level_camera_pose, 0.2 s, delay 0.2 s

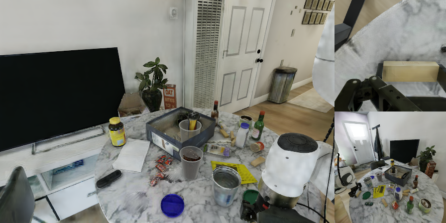R 283 570 293, 0 100 0, -96 0 28, 77. Camera 579, -1 44 90, 100 3 0
R571643323500600500404500528077

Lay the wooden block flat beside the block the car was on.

R571642323500600500404500528034
